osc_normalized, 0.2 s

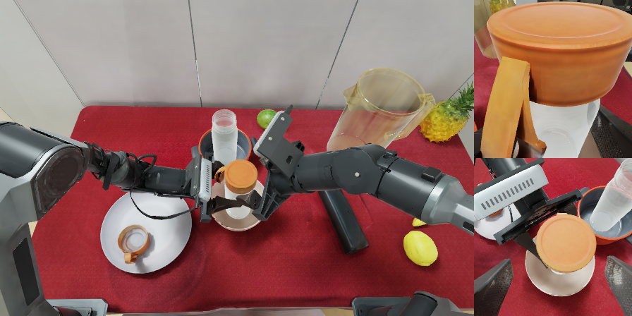R 246 -49 219, 32 56 -76, 86 -50 -1, 90. L 272 -17 120, 1 -95 -31, -100 -2 3, 63. Camera -2 -1 702, 53 -2 -85, -1 -100 2

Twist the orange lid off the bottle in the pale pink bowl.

[0.000, -0.003, -0.002, 0.000, 0.000, 0.000, -0.80, -0.001, 0.005, -0.025, 0.000, 0.000, 0.000, -0.03]
